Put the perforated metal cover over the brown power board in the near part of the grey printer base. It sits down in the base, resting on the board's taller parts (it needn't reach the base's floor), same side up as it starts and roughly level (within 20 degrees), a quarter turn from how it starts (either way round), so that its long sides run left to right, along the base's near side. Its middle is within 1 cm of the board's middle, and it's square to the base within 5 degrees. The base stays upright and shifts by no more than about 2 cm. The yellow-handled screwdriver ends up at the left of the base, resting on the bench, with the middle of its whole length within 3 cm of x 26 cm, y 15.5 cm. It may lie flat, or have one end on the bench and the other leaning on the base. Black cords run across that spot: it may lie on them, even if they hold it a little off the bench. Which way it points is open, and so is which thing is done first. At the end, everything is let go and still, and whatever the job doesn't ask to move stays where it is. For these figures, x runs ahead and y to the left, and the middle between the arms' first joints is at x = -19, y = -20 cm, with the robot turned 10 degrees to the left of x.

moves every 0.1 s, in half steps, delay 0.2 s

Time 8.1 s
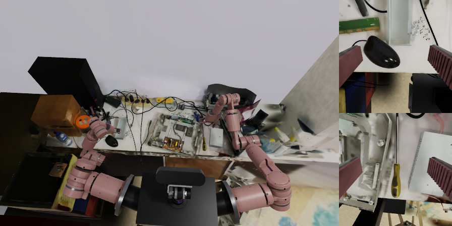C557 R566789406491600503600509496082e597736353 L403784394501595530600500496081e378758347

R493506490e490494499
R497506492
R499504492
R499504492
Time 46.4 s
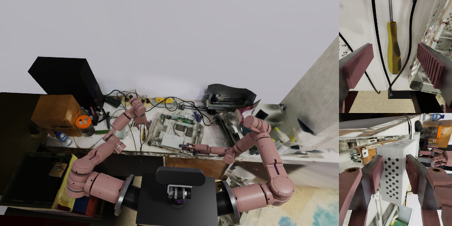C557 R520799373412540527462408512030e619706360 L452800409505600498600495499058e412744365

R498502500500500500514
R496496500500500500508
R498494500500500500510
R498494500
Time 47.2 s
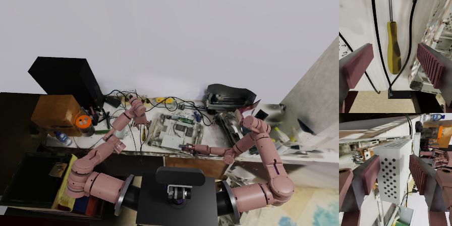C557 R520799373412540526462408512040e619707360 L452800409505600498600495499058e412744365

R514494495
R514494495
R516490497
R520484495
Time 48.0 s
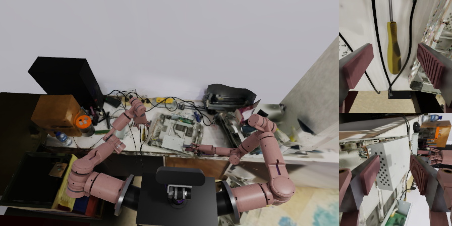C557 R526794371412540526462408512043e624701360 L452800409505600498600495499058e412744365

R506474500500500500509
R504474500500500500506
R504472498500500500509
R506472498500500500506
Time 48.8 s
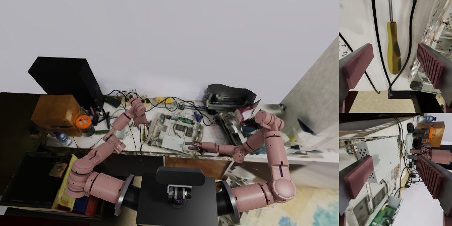C557 R528784370412540526462408512058e627692359 L452800409505600498600495499058e412744365

hold
hold
hold
hold
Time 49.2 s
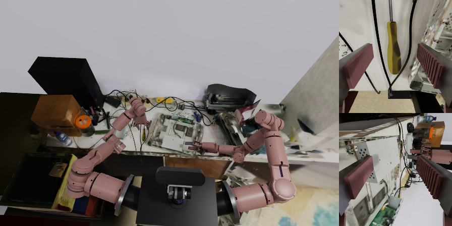C557 R528784370412540526462408512058e627692359 L452800409505600498600495499058e412744365

hold
hold
hold
hold
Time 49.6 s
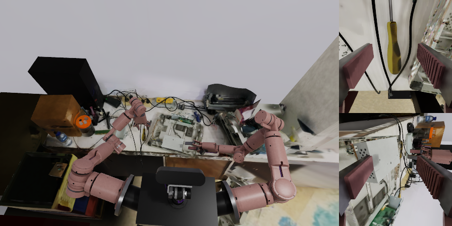C557 R528784370412540526462408512058e627692359 L452800409505600498600495499058e412744365

hold
hold
hold
hold
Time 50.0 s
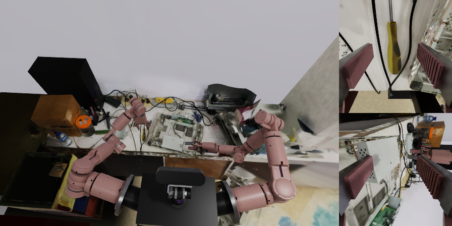C557 R528784370412540526462408512058e627692359 L452800409505600498600495499058e412744365

done
